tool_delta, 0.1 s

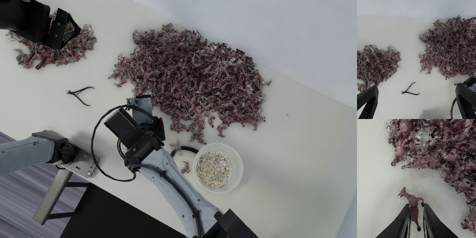R -90 722 97, -4 90 43, 99 -3 15, 19. L -248 439 267, 23 88 41, 89 -2 -46, 98. Camera 753, 0 99 15, 100 0 0

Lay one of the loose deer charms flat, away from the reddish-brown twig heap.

R513500478502502501494 L500500500
